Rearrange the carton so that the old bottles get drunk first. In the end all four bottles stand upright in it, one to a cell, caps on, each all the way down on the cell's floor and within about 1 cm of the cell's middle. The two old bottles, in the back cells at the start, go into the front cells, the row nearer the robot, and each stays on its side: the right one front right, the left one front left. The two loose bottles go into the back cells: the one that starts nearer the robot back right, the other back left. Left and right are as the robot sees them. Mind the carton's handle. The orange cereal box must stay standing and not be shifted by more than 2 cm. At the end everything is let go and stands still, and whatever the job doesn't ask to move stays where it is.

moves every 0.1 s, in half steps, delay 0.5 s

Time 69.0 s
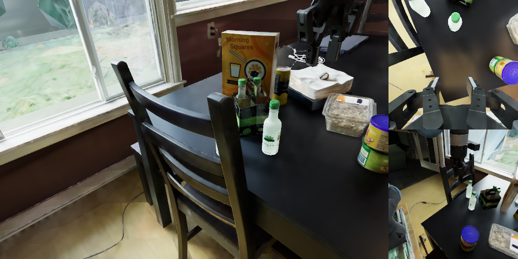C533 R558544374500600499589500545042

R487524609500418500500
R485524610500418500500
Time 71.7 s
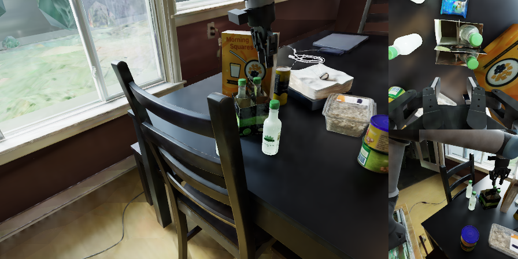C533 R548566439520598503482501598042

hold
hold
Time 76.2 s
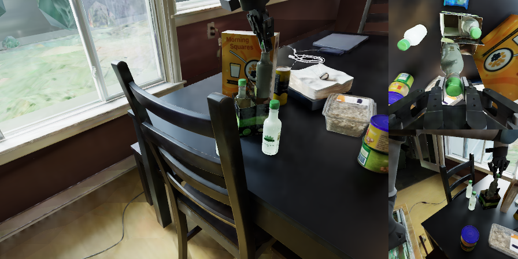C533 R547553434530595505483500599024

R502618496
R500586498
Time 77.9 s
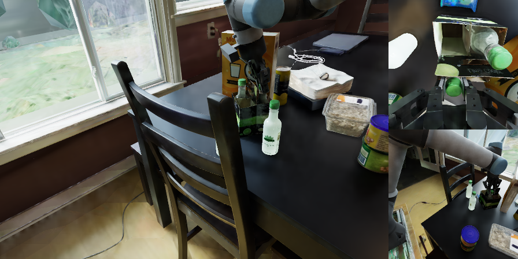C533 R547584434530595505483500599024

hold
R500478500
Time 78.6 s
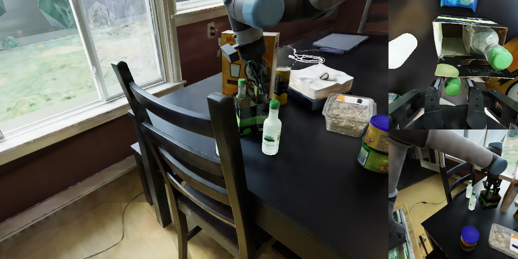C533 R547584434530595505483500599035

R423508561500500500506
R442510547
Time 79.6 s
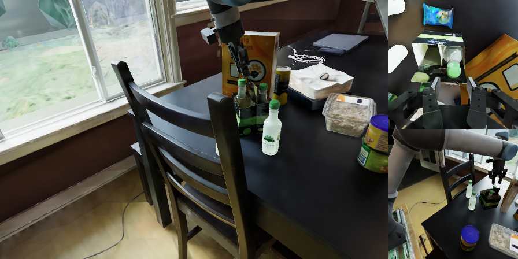C533 R533574446530595505483501599043

R498514500
R498530500
R498548500
R500556500
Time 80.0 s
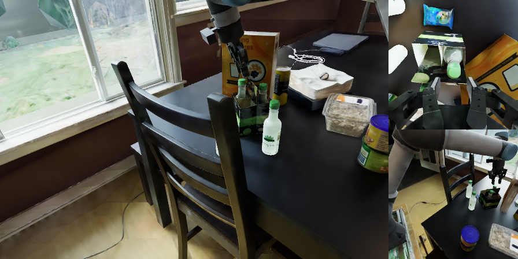C533 R533574445530595505483501599043

R500546500
R500532500
R500514500500500500460
R500510500500500500460
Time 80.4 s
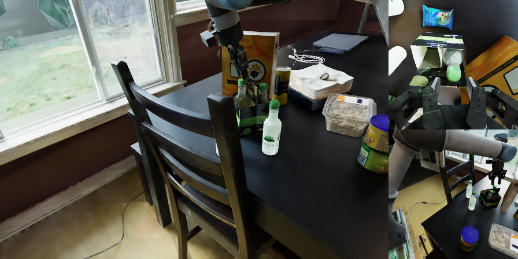C533 R533577446530595505483500599043

R500504500500500500460
R500500500500500500475
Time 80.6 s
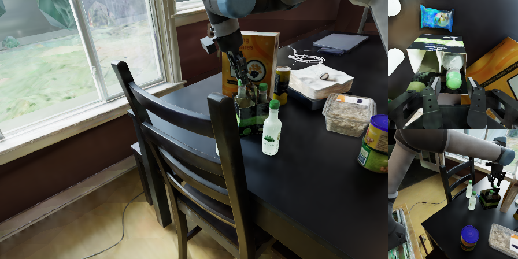C533 R533581446530595505483500599043

R500500498500500500476
R500500498500500500476
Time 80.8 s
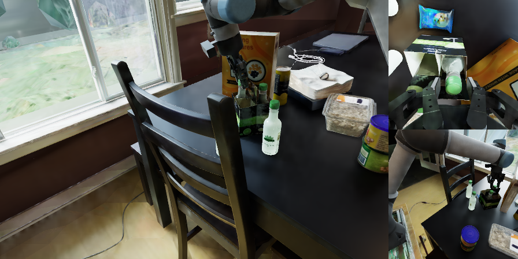C533 R533583446530595505483500599041

hold
hold
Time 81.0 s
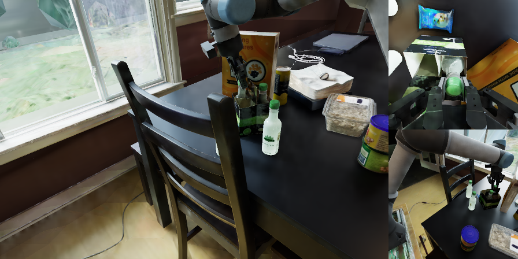C533 R533584446530595505483500599025

R500478500
R498456500
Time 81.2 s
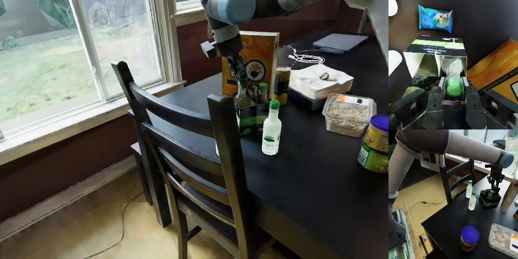C533 R533584446530595505483500599025

R498406500
R496370500
R498342502
R498342504
R501374490
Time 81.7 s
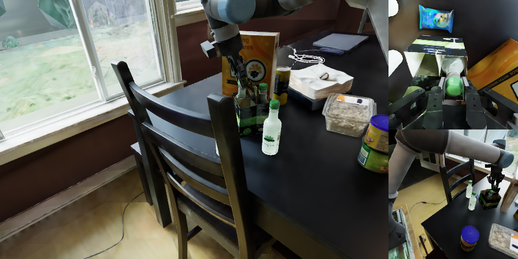C533 R533582445530595505483500599025

R502406474
R505458437
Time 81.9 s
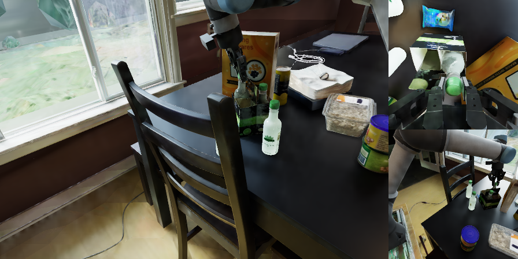C533 R533574445531595504483501599025

R507484415
R506518429
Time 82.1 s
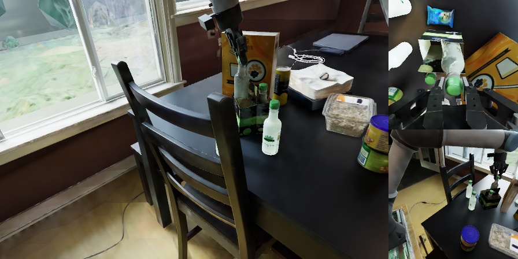C533 R532561445531595504483501599025

R503528462
R501522492
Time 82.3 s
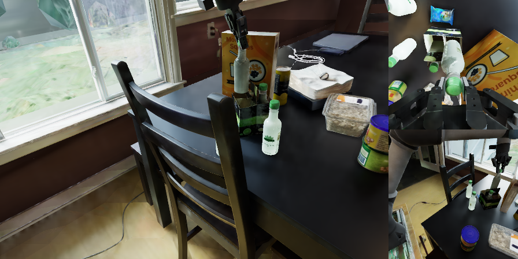C533 R532550444531595504483501599025

R502506496
R500494502
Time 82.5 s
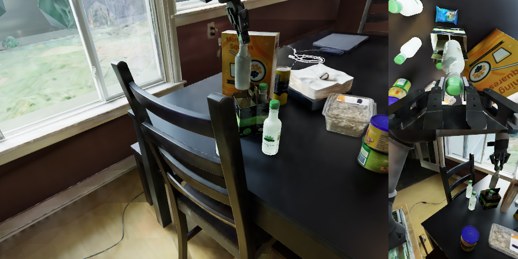C533 R533547439531595504483501599025

R500494502
R500494502
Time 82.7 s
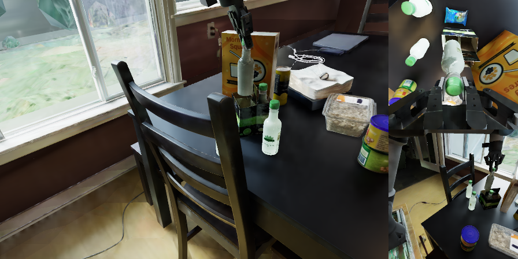C533 R533549432531595504483501599025

R500494502
R500496500
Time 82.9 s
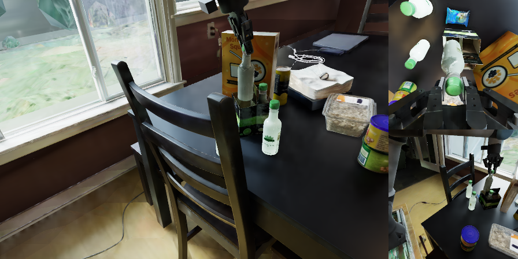C533 R533552432531595504483501599025

hold
hold
R502516502
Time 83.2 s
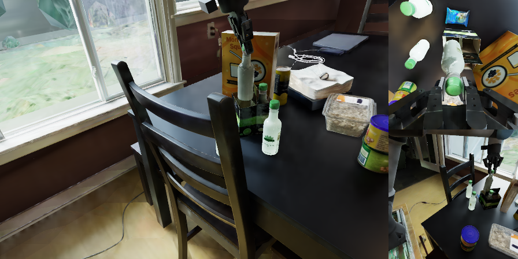C533 R533551432530595505483501599025

R504534504
R504552502
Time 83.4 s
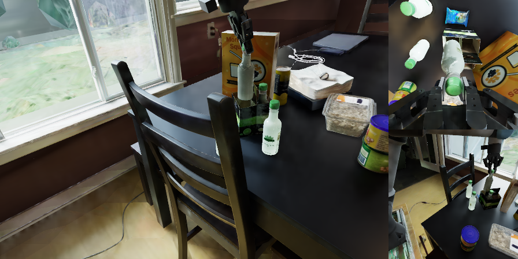C533 R533551432530595505483500599025

R504562502
R502590500
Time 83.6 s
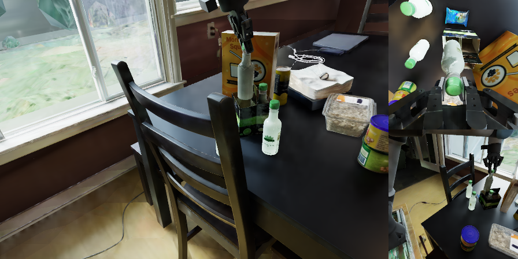C533 R533551432530595505483500599025

R502614500
R502626498
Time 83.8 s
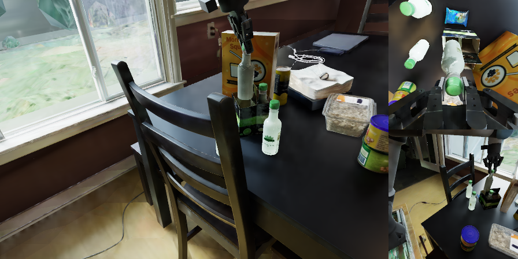C533 R533552432530595505483500599025

R502618498
R502586498
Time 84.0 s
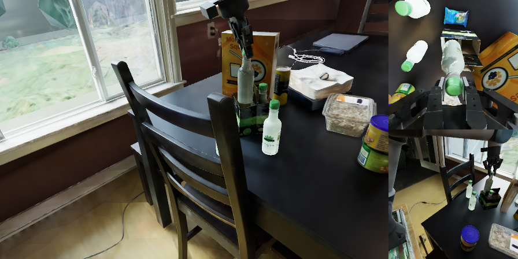C533 R533556432530595506483499599025

R502560498
R502528498
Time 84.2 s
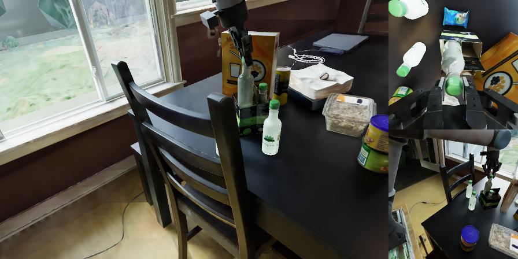C533 R534563432530595506483499599025

R502518498
R502510498
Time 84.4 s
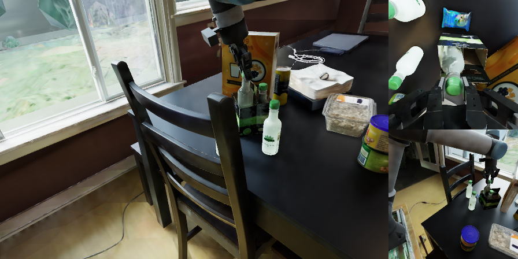C533 R534574432530595506483499599025

R502510498
R502510498
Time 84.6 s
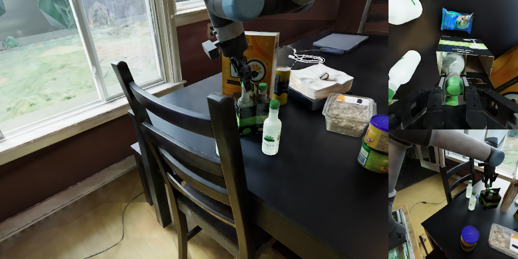C533 R534581432530595506483499599025

R502506500
R502504500
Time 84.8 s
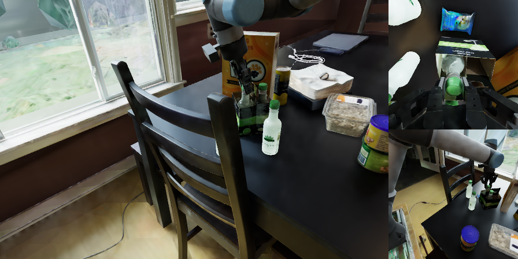C533 R534582432530595506483499599025

hold
hold
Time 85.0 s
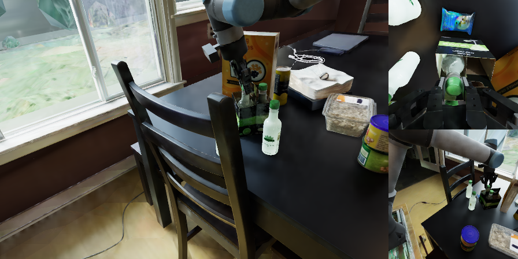C533 R534582432530595506483499599025

R500500500500500500514
R500500500500500500511
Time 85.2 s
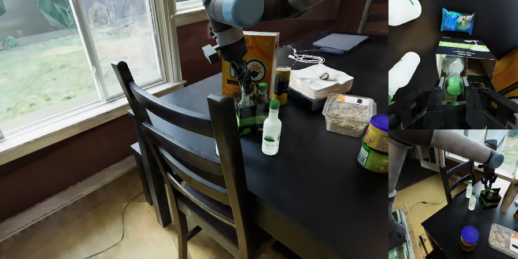C533 R534583432530595505483500599025

R500500500500500500511
hold
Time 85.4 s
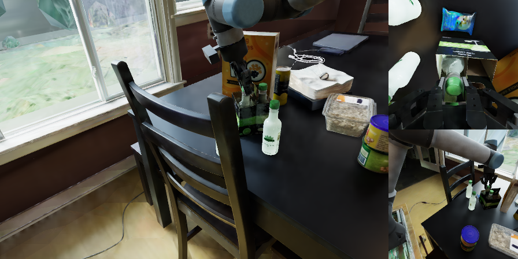C533 R534583432530595505483500599025

hold
hold
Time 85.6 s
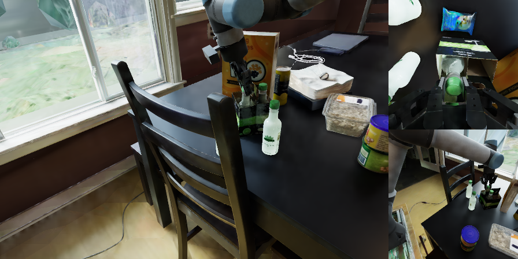C533 R534583432530595505483500599025

R500478500
R500456500
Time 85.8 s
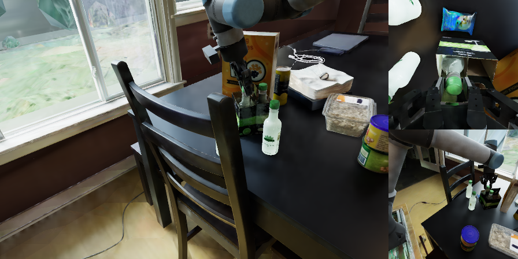C533 R534583432530595505483500599034

R505432490
R508424481
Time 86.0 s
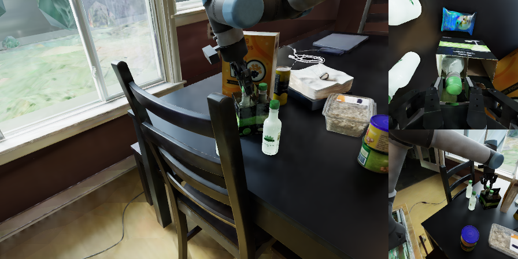C533 R534583432530595505483500599035

R529446441500500500507
R544474408500500500507
R560500376500500500506
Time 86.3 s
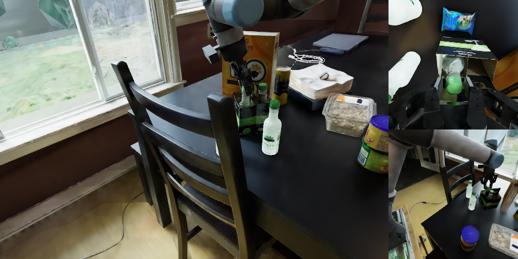C533 R534582432530595505483500599035

R559504374
R548506400
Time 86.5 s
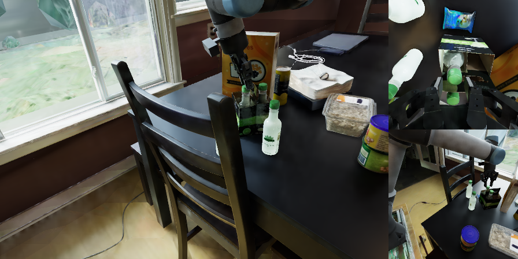C533 R534576431530595505483501599035

R534502431
R516498471
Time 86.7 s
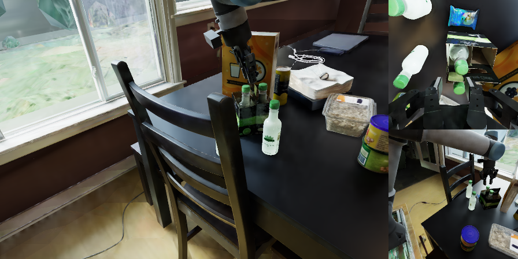C533 R537572426531595504483501599039

R507496487
R500494500
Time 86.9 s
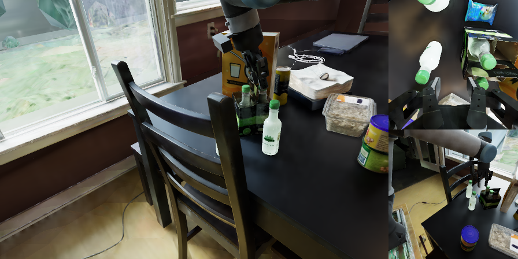C533 R542573414531595504483501599043

R500496500
hold
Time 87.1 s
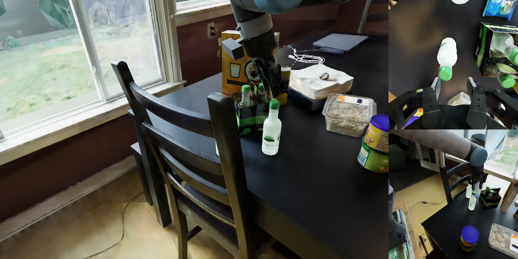C533 R546574405531595504483501599043

hold
hold
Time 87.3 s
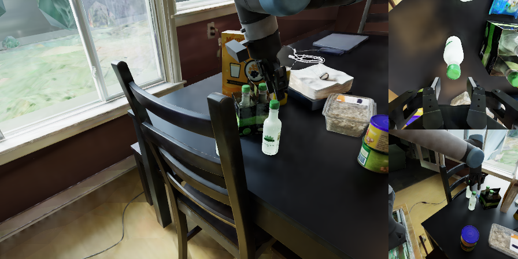C533 R548574403531595504483501599043

R500514500
R500530500
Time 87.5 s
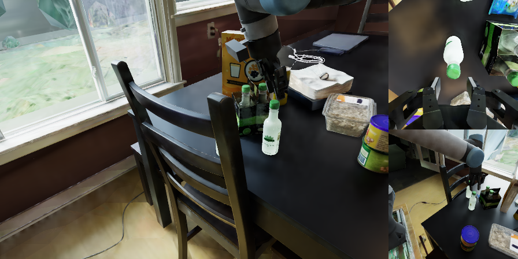C533 R548574403531595504483501599043

R500548500
R500556500
R500546498
R500534498
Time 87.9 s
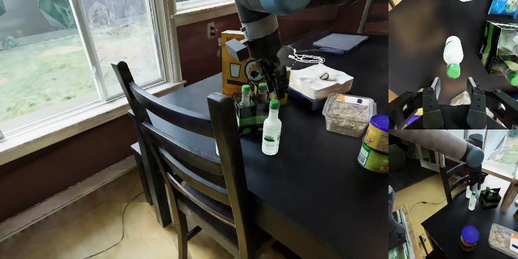C533 R548574403530595505483501599043

R500518498500500500460
R500514500500500500460
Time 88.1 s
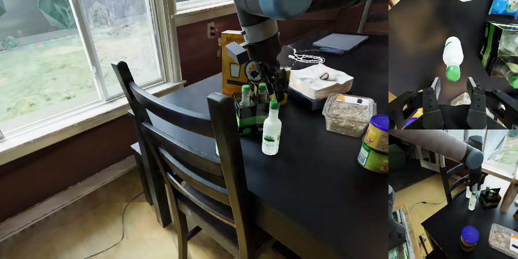C533 R548576403530595505483500599043

R500504500500500500460
R500498500500500500475
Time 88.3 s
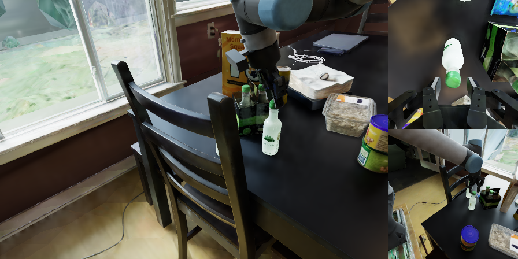C533 R548581403530595505483500599043

R500498498498500500476
R500500500500500500476
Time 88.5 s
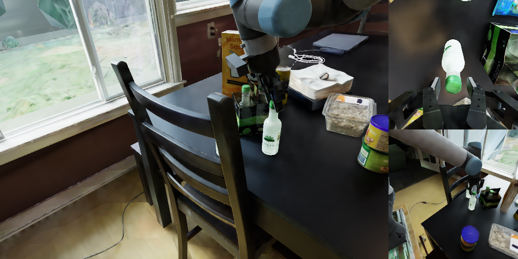C533 R548583403530595505483500599041

hold
hold
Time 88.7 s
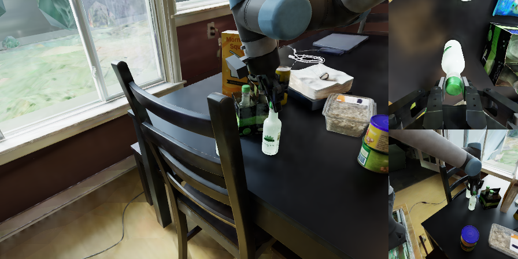C533 R548583403530595505483500599025

hold
hold
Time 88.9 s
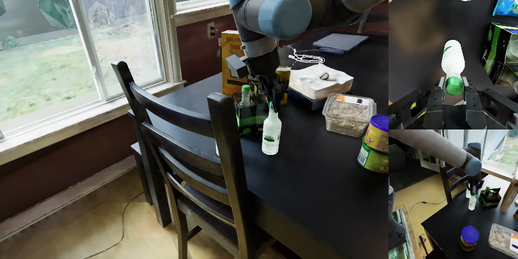C533 R548583403530595505483500599024

R500480500
R500458500
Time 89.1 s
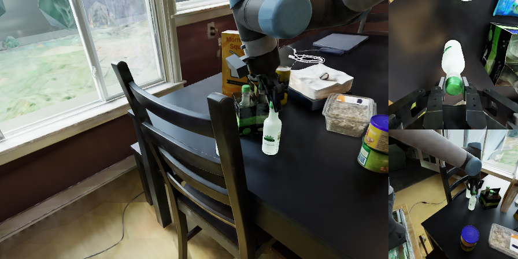C533 R548583403530595505483500599024

R498410500
R498376500
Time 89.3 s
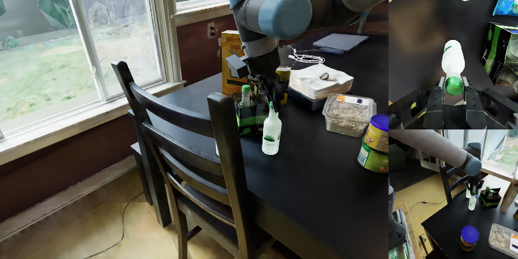C533 R548583403530595505483500599024

R498348502
R500342500
R499348512
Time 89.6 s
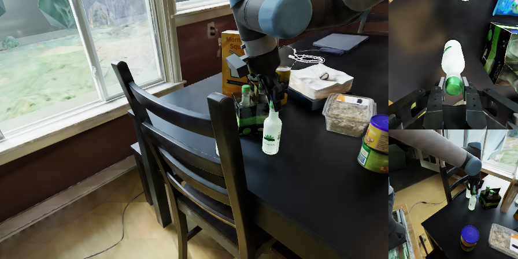C533 R548582403530595505483500599024

R498358524
R498396566
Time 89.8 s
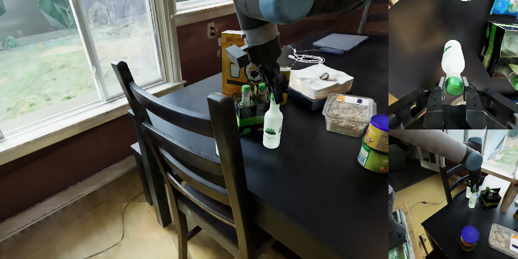C533 R548574402530595505483500599024

R496428599
R496470637
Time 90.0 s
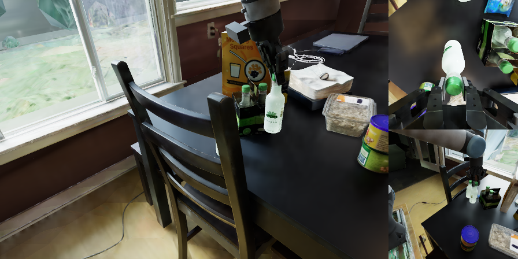C533 R548560403530595505483500599024

R495488649
R495506653
